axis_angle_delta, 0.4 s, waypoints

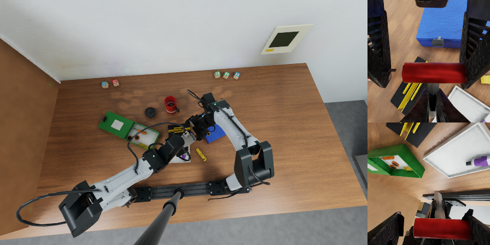R 265 -58 162, -18 69 -70, -79 -53 -31, 67. L 249 -39 145, 57 -47 -67, -79 -53 -30, 10. Camera 55 -27 896, 34 -2 -94, -8 -100 -1

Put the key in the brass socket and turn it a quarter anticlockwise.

right position: -0.7 -0.2 0.0; rotation: -0.17 0.97 -0.19 0.4; gripper: 5.8
left position: 0.0 0.0 0.0; gripper: 0.3
